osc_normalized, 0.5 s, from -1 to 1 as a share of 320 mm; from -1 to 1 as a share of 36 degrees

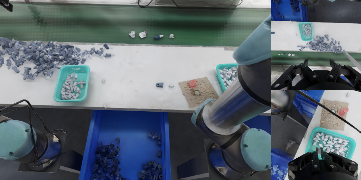R 320 -526 82, 0 0 -100, 91 41 0, 13. L 368 455 425, 47 2 -88, -2 100 1, 88. Camera -118 -16 750, 51 3 -86, 4 -100 -1

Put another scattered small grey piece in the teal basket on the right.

[0.000, 0.000, -0.058, 0.000, 0.000, 0.000, 1.00, 0.000, 0.000, 0.000, 0.000, 0.000, 0.000, -1.00]
